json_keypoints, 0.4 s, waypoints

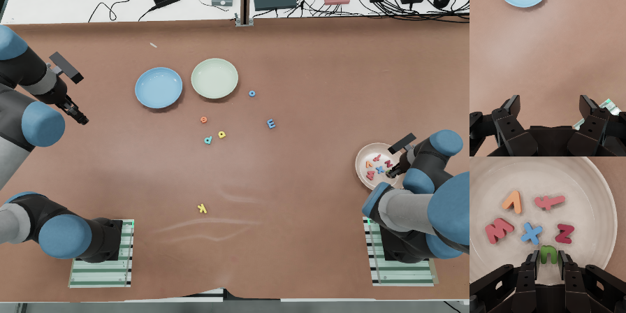R 244 -537 30, 0 0 -100, 55 -84 0, 25. L 342 512 325, 0 2 -100, -68 -73 -2, 75. Camera -50 36 1046, 33 2 -94, 0 -100 -2
{"right": {"points": [244.1, -537.1, 150.4, 231.2, -518.0, 30.5, 256.0, -556.0, 30.3]}, "left": {"points": [341.6, 509.1, 445.4, 309.8, 477.0, 324.5, 374.5, 546.7, 326.4]}}

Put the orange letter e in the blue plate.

{"right": {"points": [254.9, -536.1, 227.8, 244.3, -489.7, 108.1, 264.3, -581.3, 107.5]}, "left": {"points": [388.7, 395.0, 362.1, 366.6, 372.5, 241.7, 411.5, 420.9, 242.5]}}
